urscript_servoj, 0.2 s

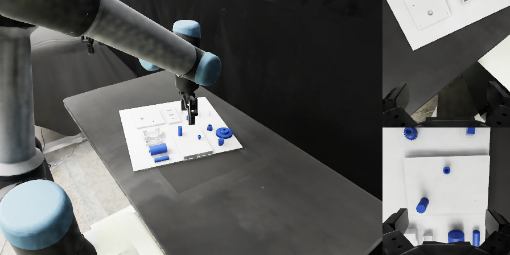R joints -170 -75 110 -124 -90 30, 500 -29 128, 0 0 -100, -34 -94 0, 85. L joints -204 -116 116 -90 -91 19, 331 247 315, -1 -1 -100, -67 -74 1, 85. Camera 19 -702 660, 49 66 -57, 81 -59 0
servoj([-2.9709, -1.3172, 1.9131, -2.1655, -1.5734, 0.5209]) # right
rq_move(0) # right
servoj([-3.5523, -2.0266, 2.0317, -1.5742, -1.5853, 0.3248]) # left
rq_move(0) # left

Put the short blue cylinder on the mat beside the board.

servoj([-2.8894, -1.2197, 1.9049, -2.2537, -1.5742, 0.5519]) # right
